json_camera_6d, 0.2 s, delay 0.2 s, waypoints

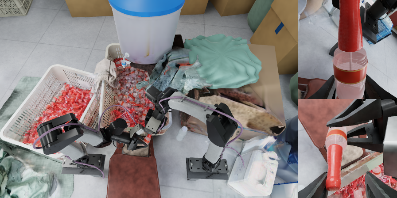R 6 150 884, -39 73 56, -88 -47 0, 42. L -23 233 899, 89 34 31, 16 38 -91, 29. Camera 1324, 2 -50 -86
{"right": {"position": [0.006, 0.150, 0.884], "rotation": [-0.259, 0.492, -0.831, -0.883, -0.469, -0.003], "gripper": 0.042}, "left": {"position": [-0.023, 0.233, 0.899], "rotation": [0.430, -0.857, -0.283, 0.164, 0.383, -0.909], "gripper": 0.029}}

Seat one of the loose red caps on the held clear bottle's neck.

{"right": {"position": [0.017, 0.157, 0.871], "rotation": [-0.330, 0.163, -0.930, -0.847, -0.487, 0.215], "gripper": 0.042}, "left": {"position": [-0.023, 0.232, 0.899], "rotation": [0.426, -0.857, -0.289, 0.167, 0.388, -0.906], "gripper": 0.000}}
